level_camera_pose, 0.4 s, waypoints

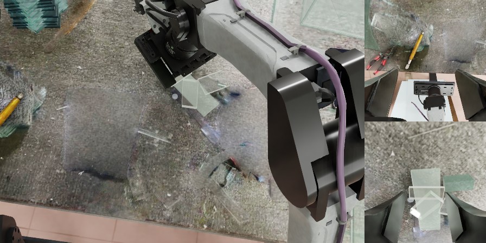R 42 668 367, -20 94 26, 79 0 62, 61. L -240 402 303, 4 90 43, 99 1 -11, 87. Camera 699, 7 93 37, 100 -8 0
R510667342480594526579500562061 L440601326504590543599501489087

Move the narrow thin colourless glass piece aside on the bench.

R511660341480594526578500562040
